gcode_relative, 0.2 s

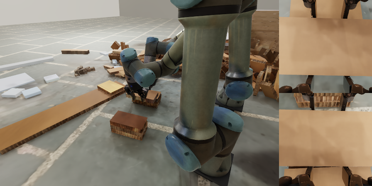R 467 18 127, -7 33 -94, 98 21 0, 50. L 440 136 126, 7 -33 -94, -98 -22 1, 51. Camera 4 728 604, 50 -70 -51, -81 -58 0

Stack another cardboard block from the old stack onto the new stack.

T1 G91 G1 X-12.4 Y51.8 Z-0.6 A0.0 B0.2 C0.8 S50.5
T2 G91 G1 X-13.9 Y50.9 Z0.4 A-0.1 B-0.2 C0.7 S50.2
